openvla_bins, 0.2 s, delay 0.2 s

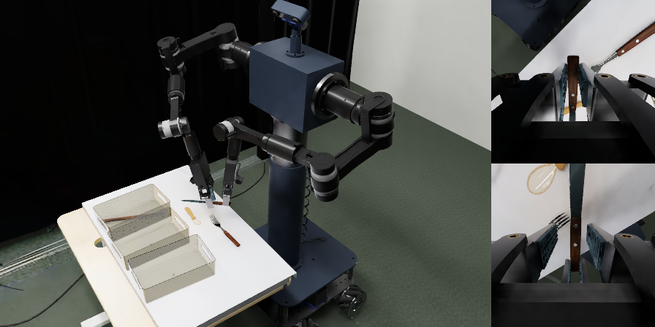R -135 148 1906, 22 82 53, 11 -56 82, 37. L -75 144 1900, -14 81 57, -11 56 -82, 14. Base. Camera 1280, 0 -83 -56

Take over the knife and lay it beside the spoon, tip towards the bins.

127 127 130 128 130 129 0 127 129 127 127 127 128 0 128 128 128
